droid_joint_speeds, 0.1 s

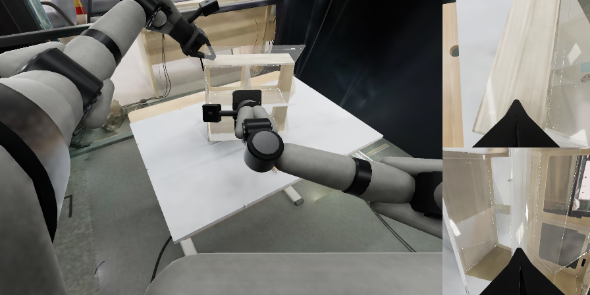R joints -33 26 -65 -120 -68 69 -45, 570 0 172, 87 6 -48, 48 3 87, 0. L joints -61 19 -26 -58 7 26 -75, 694 86 263, 21 -69 -69, -96 -27 -2, 0. Torso joints 496. Base. Camera 63 60 536, 69 0 -72, 0 -100 0

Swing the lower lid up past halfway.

[-0.17, -0.06, 0.00, 0.03, 0.07, 0.01, -0.22, 1.00, 0.00, 0.00, 0.00, 0.00, 0.00, 0.00, 0.00, 1.00, 0.000, 0.000, 0.000, 0.00]
